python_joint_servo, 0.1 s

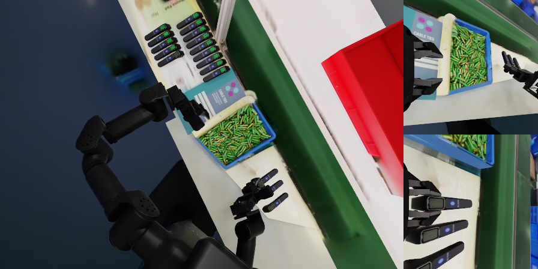R joints 15 -15 29 -120 -50 35 -67, 347 -121 48, 62 -19 -76, -28 -96 0, 33. L joints -11 65 -23 -100 3 -5 -69, 397 292 163, 6 -56 -83, -96 20 -21, 45. Camera 305 219 1215, 4 3 -100, 64 -77 0
right.servo_j([0.262, -0.269, 0.503, -2.087, -0.868, 0.609, -1.161])
right.gripper.move(0.033)
left.servo_j([-0.191, 1.129, -0.407, -1.740, 0.061, -0.083, -1.212])
left.gripper.move(0.045)

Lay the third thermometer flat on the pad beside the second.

right.servo_j([0.260, -0.272, 0.509, -2.067, -0.857, 0.597, -1.146])
right.gripper.move(0.000)
left.gripper.move(0.046)
